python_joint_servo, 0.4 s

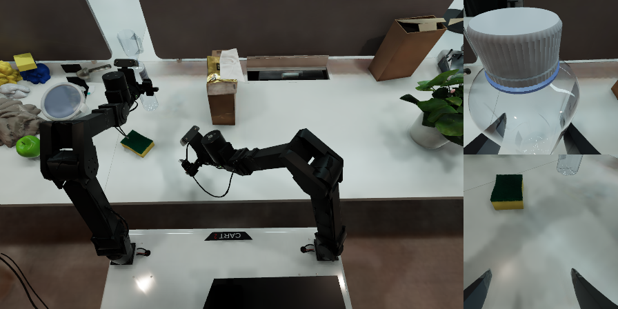R joints 52 115 61 19 0 -2, 317 116 69, 49 68 -55, 81 -59 0, 84. L joints 1 106 68 19 5 2, 555 296 172, 93 -7 -35, -7 -100 1, 53. Camera -156 -20 835, 51 -1 -86, -2 -100 0
right.servo_j([0.907, 2.005, 1.059, 0.336, -0.006, -0.029])
right.gripper.move(0.084)
left.servo_j([0.019, 1.848, 1.192, 0.338, 0.084, 0.033])
left.gripper.move(0.053)

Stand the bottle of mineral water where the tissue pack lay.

right.gripper.move(0.085)
left.servo_j([0.018, 1.845, 1.191, 0.373, 0.093, 0.032])
left.gripper.move(0.036)
